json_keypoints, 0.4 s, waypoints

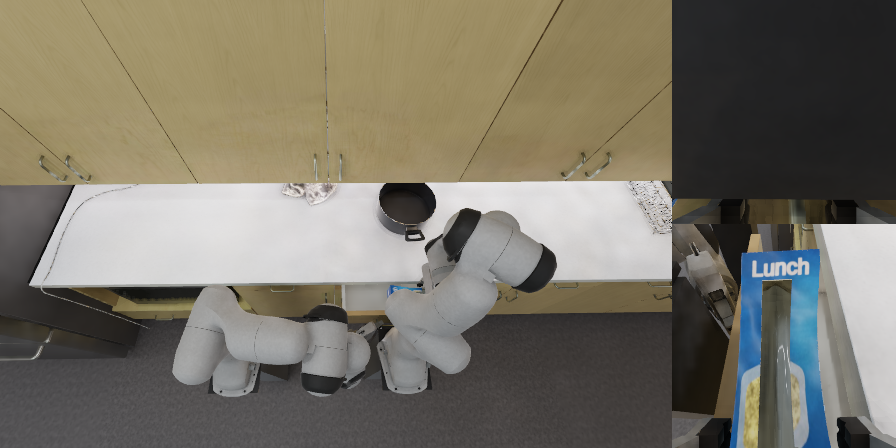R 189 -387 25, -1 50 -87, 100 0 -1, 58. L 99 -236 -112, 48 -88 0, 0 0 -100, 40. Camera -160 -46 1230, 48 -1 -88, -1 -100 1
{"right": {"points": [190.4, -447.1, 129.2, 149.5, -387.2, 26.0, 227.8, -386.8, 24.8]}, "left": {"points": [41.5, -130.8, -112.1, 99.2, -236.0, -142.4, 99.4, -236.0, -82.1]}}

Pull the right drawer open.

{"right": {"points": [198.3, -448.4, 127.4, 178.8, -388.5, 23.5, 217.0, -388.3, 23.5]}, "left": {"points": [41.6, -131.0, -112.1, 99.2, -236.2, -142.4, 99.4, -236.1, -81.9]}}
